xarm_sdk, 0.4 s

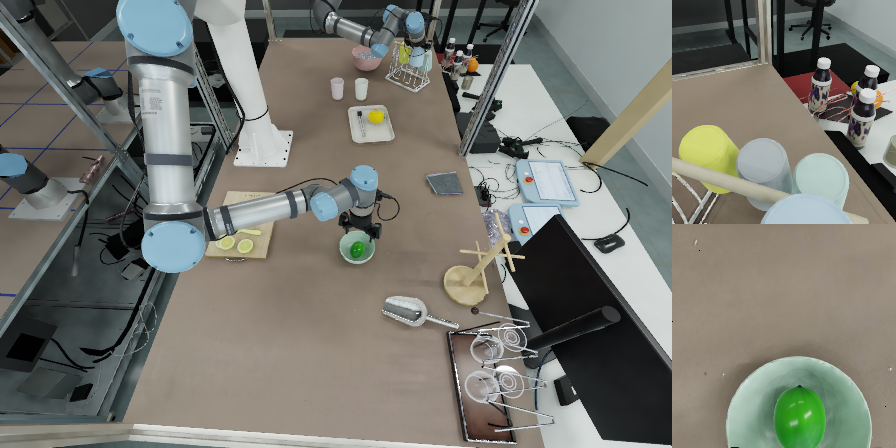R 480 -592 119, 0 0 -100, 93 -36 0, 88. L 796 560 231, 29 68 -67, 92 -38 0, 64. Camera 448 -1142 1009, -5 56 -83, 100 5 -3
right.set_servo_cartesian([479.8, -591.7, 119.0, 179.9, 0.0, 69.2])
right.set_gripper_position(850)
left.set_servo_cartesian([795.5, 560.5, 231.0, 179.7, -47.5, 67.6])
left.set_gripper_position(618)

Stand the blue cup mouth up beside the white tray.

right.set_servo_cartesian([479.8, -591.5, 119.2, 179.9, 0.0, 69.2])
left.set_servo_cartesian([793.3, 558.2, 266.9, 180.6, -47.3, 66.4])
left.set_gripper_position(226)
